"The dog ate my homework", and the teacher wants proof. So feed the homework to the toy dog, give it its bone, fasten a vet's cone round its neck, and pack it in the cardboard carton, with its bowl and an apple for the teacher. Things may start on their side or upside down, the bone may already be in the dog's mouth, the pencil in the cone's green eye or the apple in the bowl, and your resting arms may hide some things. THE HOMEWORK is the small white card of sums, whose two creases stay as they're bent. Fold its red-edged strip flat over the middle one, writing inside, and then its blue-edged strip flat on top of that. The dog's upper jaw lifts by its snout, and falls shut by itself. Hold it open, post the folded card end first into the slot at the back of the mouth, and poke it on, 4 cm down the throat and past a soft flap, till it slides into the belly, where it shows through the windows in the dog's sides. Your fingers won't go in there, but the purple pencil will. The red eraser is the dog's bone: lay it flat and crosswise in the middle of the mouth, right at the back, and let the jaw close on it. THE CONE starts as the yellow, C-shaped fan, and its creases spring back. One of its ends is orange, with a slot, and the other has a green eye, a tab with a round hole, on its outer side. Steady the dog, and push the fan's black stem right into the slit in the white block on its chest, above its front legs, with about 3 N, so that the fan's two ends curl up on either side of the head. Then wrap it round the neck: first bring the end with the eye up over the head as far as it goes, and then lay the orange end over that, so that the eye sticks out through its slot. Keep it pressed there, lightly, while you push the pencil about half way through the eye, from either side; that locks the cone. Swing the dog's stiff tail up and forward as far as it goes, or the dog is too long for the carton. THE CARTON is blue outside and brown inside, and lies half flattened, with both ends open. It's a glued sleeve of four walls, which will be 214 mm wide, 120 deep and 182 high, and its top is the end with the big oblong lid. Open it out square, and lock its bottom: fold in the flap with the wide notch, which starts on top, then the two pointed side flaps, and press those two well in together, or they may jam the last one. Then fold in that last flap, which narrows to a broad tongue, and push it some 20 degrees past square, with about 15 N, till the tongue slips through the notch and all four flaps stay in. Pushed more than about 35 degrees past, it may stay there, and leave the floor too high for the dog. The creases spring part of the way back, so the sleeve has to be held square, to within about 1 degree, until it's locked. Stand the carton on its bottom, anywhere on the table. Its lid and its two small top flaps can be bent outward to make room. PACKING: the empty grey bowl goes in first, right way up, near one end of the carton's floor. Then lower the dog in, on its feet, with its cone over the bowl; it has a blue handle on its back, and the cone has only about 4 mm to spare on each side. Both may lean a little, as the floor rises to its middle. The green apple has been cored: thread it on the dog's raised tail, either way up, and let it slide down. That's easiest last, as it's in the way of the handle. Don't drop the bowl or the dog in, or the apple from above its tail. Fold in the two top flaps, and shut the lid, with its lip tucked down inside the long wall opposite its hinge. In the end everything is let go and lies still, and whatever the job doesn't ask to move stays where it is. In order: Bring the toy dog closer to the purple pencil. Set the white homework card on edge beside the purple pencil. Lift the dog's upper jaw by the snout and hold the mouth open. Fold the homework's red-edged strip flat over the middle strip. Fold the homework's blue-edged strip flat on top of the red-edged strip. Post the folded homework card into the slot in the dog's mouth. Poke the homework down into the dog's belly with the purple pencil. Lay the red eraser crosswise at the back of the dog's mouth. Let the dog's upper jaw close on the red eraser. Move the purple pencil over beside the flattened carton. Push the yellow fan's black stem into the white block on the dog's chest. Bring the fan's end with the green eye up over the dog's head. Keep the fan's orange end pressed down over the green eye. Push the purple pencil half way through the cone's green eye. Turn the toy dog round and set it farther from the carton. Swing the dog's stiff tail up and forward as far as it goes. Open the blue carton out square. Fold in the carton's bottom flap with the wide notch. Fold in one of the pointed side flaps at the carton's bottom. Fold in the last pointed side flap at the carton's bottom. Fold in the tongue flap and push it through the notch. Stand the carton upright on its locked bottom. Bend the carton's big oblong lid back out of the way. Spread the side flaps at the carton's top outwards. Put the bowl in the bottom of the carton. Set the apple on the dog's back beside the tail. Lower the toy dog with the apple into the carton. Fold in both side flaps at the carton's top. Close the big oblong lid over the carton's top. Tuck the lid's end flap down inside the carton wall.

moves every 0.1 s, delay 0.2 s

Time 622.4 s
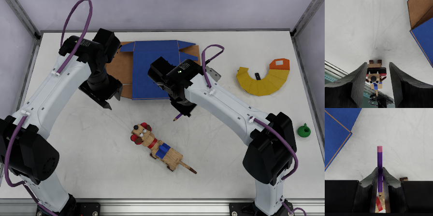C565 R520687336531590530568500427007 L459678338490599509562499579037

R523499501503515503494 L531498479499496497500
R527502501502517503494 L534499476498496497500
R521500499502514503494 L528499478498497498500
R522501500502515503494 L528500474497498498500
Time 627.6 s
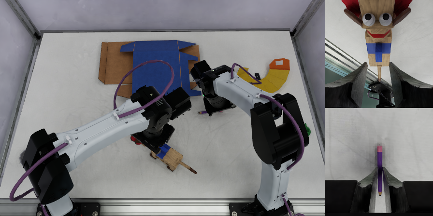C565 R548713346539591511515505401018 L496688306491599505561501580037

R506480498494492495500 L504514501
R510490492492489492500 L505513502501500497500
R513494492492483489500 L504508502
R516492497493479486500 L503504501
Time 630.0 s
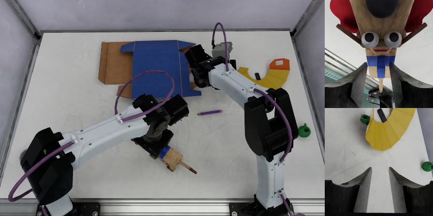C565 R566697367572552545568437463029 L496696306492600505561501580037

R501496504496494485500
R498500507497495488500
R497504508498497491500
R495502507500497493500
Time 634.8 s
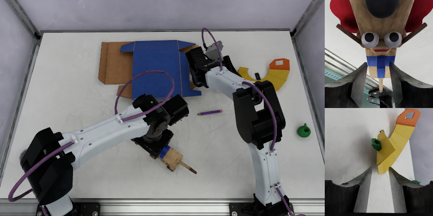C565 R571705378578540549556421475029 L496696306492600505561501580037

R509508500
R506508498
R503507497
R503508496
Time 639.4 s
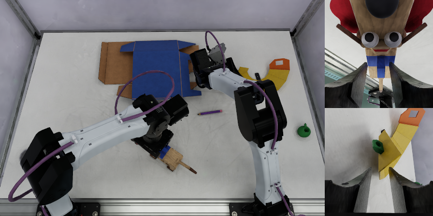C565 R574708378578540547556420476029 L496696306492600505561501580037

R501503498
R501502498
R501502498
R501502498
R501502498
R501502498
R501502498
R501502498
R501502499
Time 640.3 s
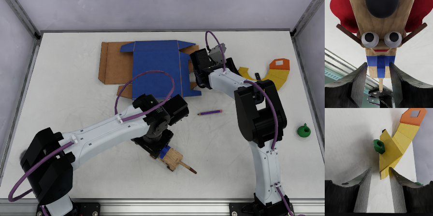C565 R574709378578541547556421476029 L496696306492600505561501580037

hold
hold
hold
hold
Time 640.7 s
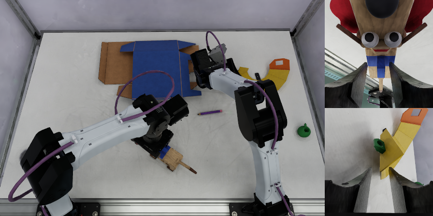C565 R575709378578542547557421477029 L496696306492600505561501580037

R500498501500500500470 L500500500500500500463
R500497502501500500470 L500500500500500500463
R500497503501500500481 L500500500500500500477
R499497503 L498500499500500501489
R499497503 L499500499500500501489
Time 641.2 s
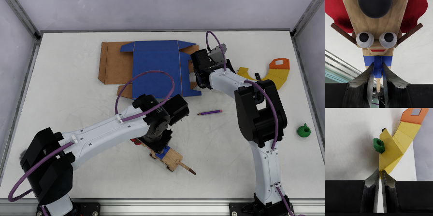C565 R575709378578542547556421477002 L496696306493600505560500580012

R499497503 L498500499500500501489
R499497503
R499497503
R499497503
R499497503
R499497503
R499497503
R499497503
R499498502
R500498501
hold
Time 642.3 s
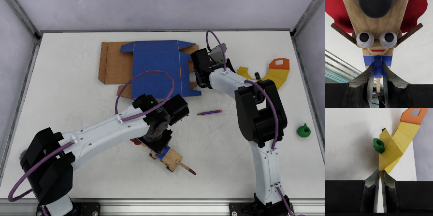C565 R575709378578542547557421476002 L496696306493600505560500580012

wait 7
R500485500 L499488499
R500472499 L499476499
R501460497498498501499 L498471499500503500490
R501449495497496502499 L502466501500505498490
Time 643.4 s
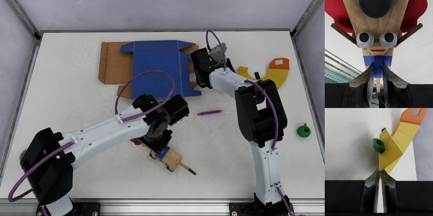C565 R575708378578542547557421476002 L496696306492600505560501580012

R502445492494493504499 L508472504501509495490
R503446489492490506499 L510476506501513493490
R503455485488485507499 L509482506501519493490
R503466480484482507499 L509484506501524492490
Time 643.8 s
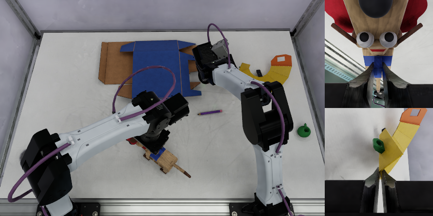C565 R575697377574547548560422483002 L492691304486599504565506576012

R502476475481478506499 L509484506501528492490
R500481475481476507499 L509484508501529491490
R498483475483474507499 L510485509502530491490
R496483477485473507499 L510485511502530490490
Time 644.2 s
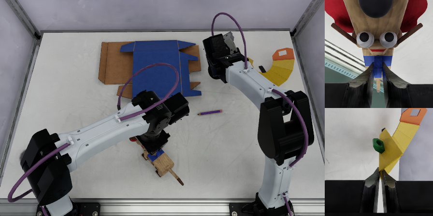C565 R576689373564557552567425500002 L491691303486599504578508562012

R494484477487472506499 L511485512502530490490
R491485478488471506499 L511485512502529489490
R490488478489471506499 L511485512502529489490
R489489479491470506499 L511486512502530489490
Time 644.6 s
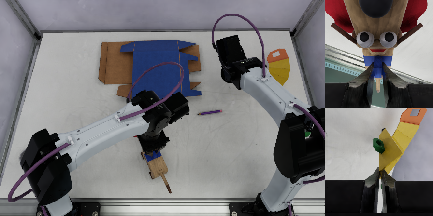C565 R577684366547568556569432525002 L490691303487599505592510538012

R488491478492470505499 L511486511502530489490
R487492477494469505498 L510486511502530489490
R484492478496468505498 L510486510501530490490
R483493479497468505498 L509487510501530490490
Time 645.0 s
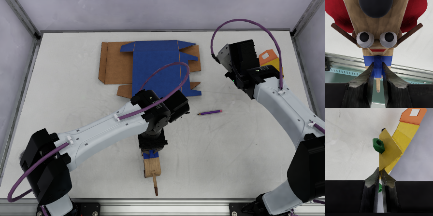C565 R575681360529575559563438548002 L489691304489599507599510511012

R481494480500468505498 L509488509500530490490
R479495481501468504498 L509488509500530490490
R477497481503467504498 L509488509500530490490
R476495483506467504498 L509489508500530490490
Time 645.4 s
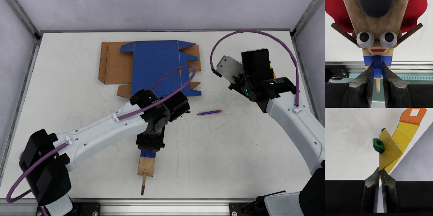C565 R573680352510579561550443565002 L488690304492599508598510484012

R475495484508467504498 L509489508500530490490
R474495485509468504498 L508490508500530490490
R473494486511468504498 L508490507500530490490
R472495486512468504498 L507491507500530490490
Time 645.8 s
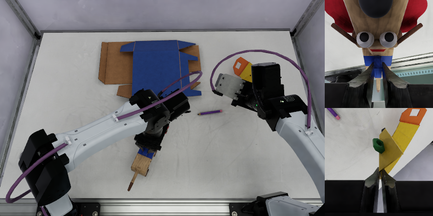C565 R569680345491578562532443576002 L487690305494600507590508457012

R471496485513468504498 L507492506500529491490
R470496485514468504498 L507492506500528491490
R469496485515468504498 L508493506500525491490
R469496484516468504498 L509493506500522491490
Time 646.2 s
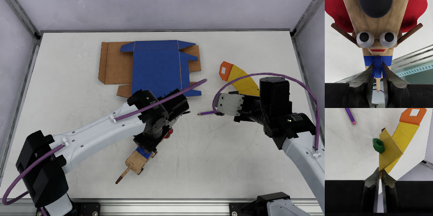C565 R565681338474573563513438578002 L486689305497600506576506435012

R468497483517468504498 L510498506500518491490
R468497483518469505498 L510502506501515491490
R473495489515476504498 L511502505501510491490
R475495491514478504498 L512504506501507491490
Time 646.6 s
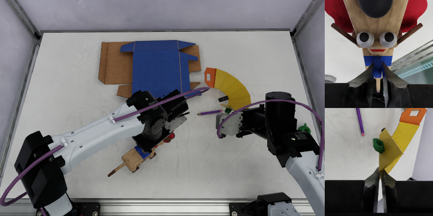C565 R560682332457566561496431572002 L485690305499600505561505421012

R476495492514480504498 L514504507501504491490
R478498490513481504498 L515505507501503491490
R481498492510485504498 L515502507502502491490
R483495495510486504498 L514502506501501491490
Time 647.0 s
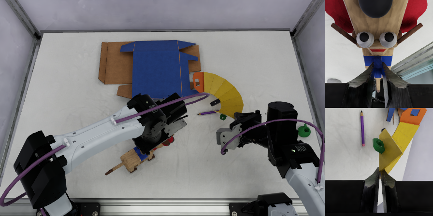C565 R555684328446560559485424563002 L484693304499600504556504417012

R484496496509487504498 L514503506501501491490
R484499494509488504498 L514504506501501491490
R484499493508488504498 L514504506501501491490
R484497493508488504498 L513503506501501492490
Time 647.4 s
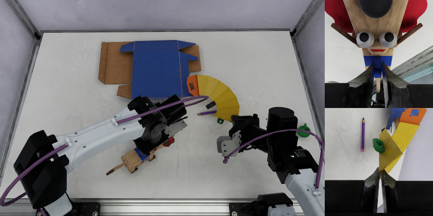C565 R553685327441556558480420557002 L484695304499600505556504417012

R485497494508489504498 L514502506500500492490
R486497495507490504498 L514502506500500493490
R488497496505492504498 L514502506500500493490
R490494498504493504498 L514502506500500493490
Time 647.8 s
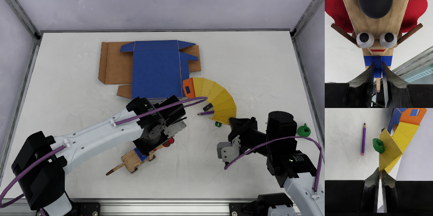C565 R552686325437553557477418552002 L484695304500600505556504417012

R491494498504494504498 L514502506500500493490
R491495498503494504498 L514502506500500493490
R490495498503494504498 L514502506500500493490
R490495498503495504498 L514502506500500493490
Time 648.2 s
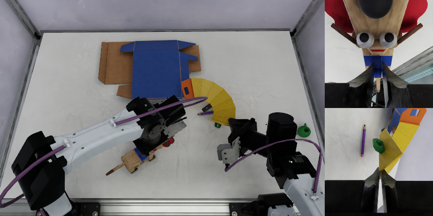C565 R551686325436552557477417551002 L484695304500600505556504417012

R491496498503495504498 L511502505500500495490
R491496498503495504498 L502501503
R492496498503495503498 L497501501
R491497497502495503498 L497501501
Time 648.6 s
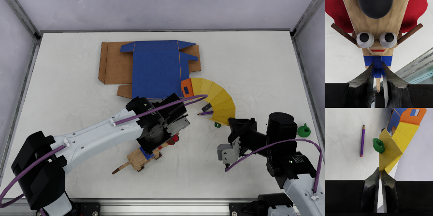C565 R551686325436552557477417550002 L488696306508600506556501417012

R491497497502495503498 L497501501
R491497497502495504498 L497501501
R492497497502495503498 L497501501
R492497497502495503499 L498501501
R491497497502495503499 L498501500
R491497497502495504499 L498501500
R492497497502495504499 L498501500
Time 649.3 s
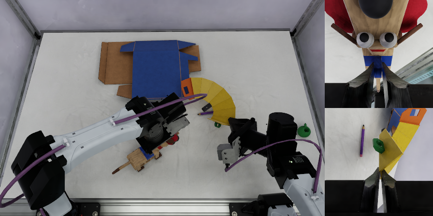C565 R551685325436552557477416550002 L488696306508600505556500417012

R492497497502495503498 L498501500
R491497497502495503498 L498501500
R491497497502495503498 L498501500
R492497497502495504498 L498501500
R492497497502495504498 L498501500
R492497497502495503498 L498501500
R491497497502495503499
R491497497502495503498 L499495500503501496529
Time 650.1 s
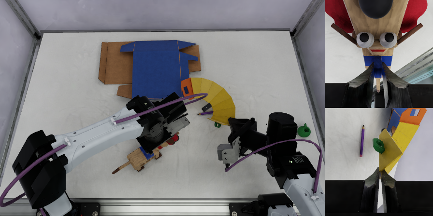C565 R551685325436552557477416550002 L488696306507600505556500417012

R491497497502495503498 L499489499506501492529
R492497497502496503498 L498487499510501486526
R492497497502496503499 L500483499514500480500
R483498490502496503498 L506481502517500475500
R473500483502496503498 L511483506518500473500
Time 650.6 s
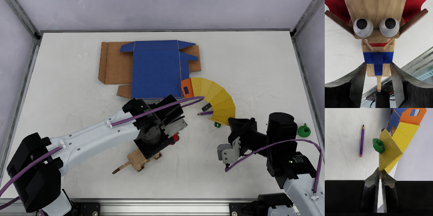C565 R551685325436552557477416549002 L485696304510599507555500416040

R465502477501496503498 L514488508519500472500
R465503476500499504498 L514492508518500472500
R469505479499502504498 L516492508519500471500
R472506481499505504498 L518489509519500470500
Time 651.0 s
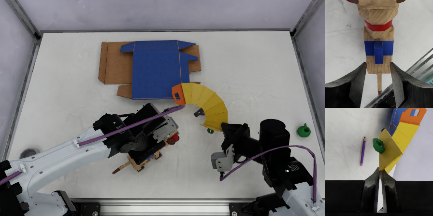C565 R543685319432550554473415546002 L483694303527594520555502416040

R474509484498506505498 L520488509518501471500
R477509488497507507498 L520488509517501472500
R480513491496507510498 L520488510515501475500
R480514493495507512498 L519489509513501478500
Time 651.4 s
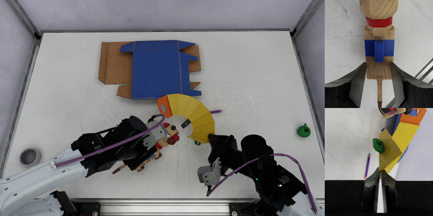C565 R533688310431551551473416547002 L482695302546582534556503417040

R478512493495505514499 L518491508511501482500
R477506493495504515499 L516493506509501485500
R480498496498503514499 L513494505507501488500
R482494497499503514499 L510494503505501490500
